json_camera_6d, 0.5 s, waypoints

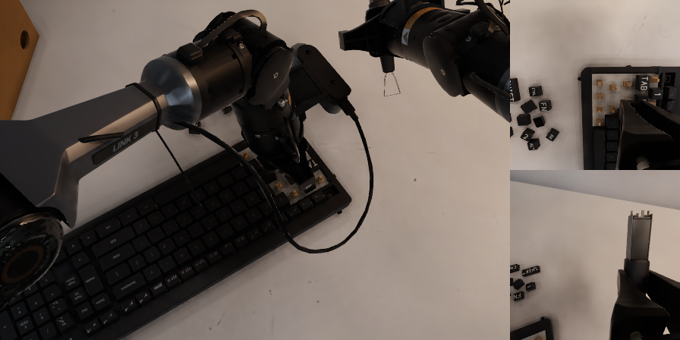R 155 -179 724, -14 -33 93, 98 -20 7, 24. L 32 -15 714, 18 37 91, 51 76 -40, 14. Camera 674, -2 -45 -89
{"right": {"position": [0.155, -0.179, 0.724], "rotation": [-0.159, -0.922, -0.353, 0.978, -0.197, 0.072], "gripper": 0.024}, "left": {"position": [0.032, -0.015, 0.714], "rotation": [0.844, -0.533, 0.053, 0.506, 0.762, -0.404], "gripper": 0.014}}

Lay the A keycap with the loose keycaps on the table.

{"right": {"position": [0.155, -0.179, 0.724], "rotation": [-0.159, -0.922, -0.353, 0.978, -0.197, 0.072], "gripper": 0.000}, "left": {"position": [0.030, -0.023, 0.708], "rotation": [0.841, -0.541, 0.032, 0.506, 0.764, -0.400], "gripper": 0.011}}
